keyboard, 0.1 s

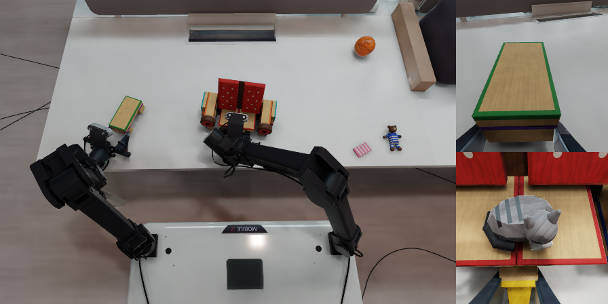R 33 884 413, 11 70 70, 99 0 -15, 31. L -374 871 416, 33 27 91, 94 0 -34, 63. Camera 907, 1 93 36, 100 -1 0

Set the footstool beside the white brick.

R> a1 r1 s4 x31 L> d12 s6 e4 x40
